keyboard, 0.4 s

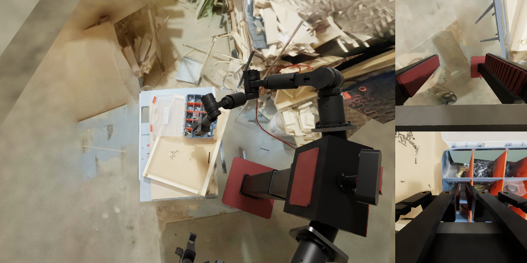R -12 1187 343, -25 97 6, 6 -5 100, 12. L -42 1106 -265, -1 100 5, 33 -5 94, 86. Camera 1273, 0 96 28, 100 0 0

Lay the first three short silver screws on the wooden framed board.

R> f3 w1
